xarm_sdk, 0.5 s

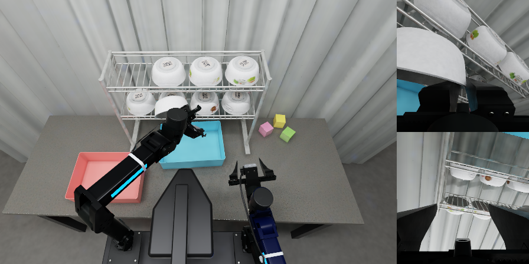R 262 -234 340, 100 3 -9, -5 98 -21, 84. L 433 6 471, 93 -20 -31, 5 -77 63, 7. Camera -119 -47 1142, 55 1 -84, 1 -100 -1
right.set_servo_cartesian([261.6, -234.4, 339.7, -113.5, 76.7, -111.1])
right.set_gripper_position(847)
left.set_servo_cartesian([432.7, 6.4, 470.7, 116.5, -45.1, 58.4])
left.set_gripper_position(71)

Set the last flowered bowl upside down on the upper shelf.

right.set_servo_cartesian([256.4, -241.7, 323.5, -121.3, 80.4, -120.6])
right.set_gripper_position(850)
left.set_servo_cartesian([412.4, 3.5, 534.3, 92.4, -56.3, 72.0])
left.set_gripper_position(0)
